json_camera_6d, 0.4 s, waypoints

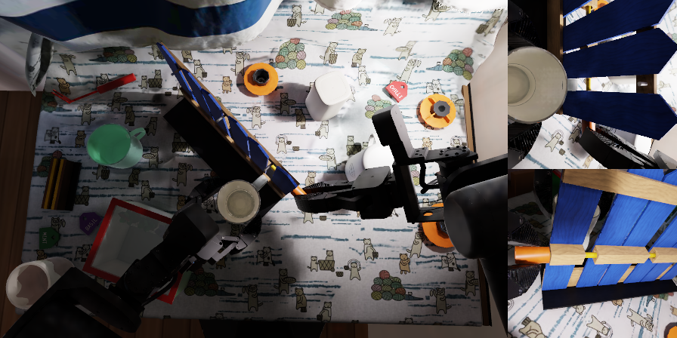R 95 54 577, -76 14 64, 55 -40 73, 20. L -25 60 580, 55 -40 73, 68 72 -12, 80. Camera 691, -1 -15 -99
{"right": {"position": [0.095, 0.054, 0.577], "rotation": [-0.359, -0.904, -0.231, 0.546, -0.404, 0.734], "gripper": 0.020}, "left": {"position": [-0.025, 0.060, 0.580], "rotation": [0.475, -0.567, -0.673, 0.685, 0.719, -0.122], "gripper": 0.080}}

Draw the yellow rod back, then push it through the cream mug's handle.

{"right": {"position": [0.112, 0.072, 0.572], "rotation": [-0.388, -0.882, -0.266, 0.593, -0.461, 0.660], "gripper": 0.000}, "left": {"position": [-0.025, 0.060, 0.580], "rotation": [0.476, -0.567, -0.672, 0.685, 0.719, -0.122], "gripper": 0.040}}
